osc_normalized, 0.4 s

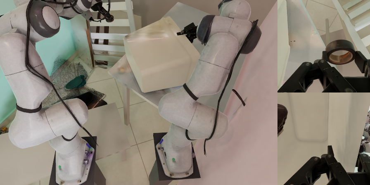R 574 -340 247, -9 97 -21, -6 20 98, 35. L 773 82 253, 33 -47 -82, 82 58 0, 53. Camera -300 -9 916, 58 -7 -81, -7 -100 4

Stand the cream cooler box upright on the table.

[-0.001, -0.003, 0.006, -0.004, 0.000, 0.001, 1.00, 0.000, 0.000, 0.000, 0.000, 0.000, 0.000, 0.72]
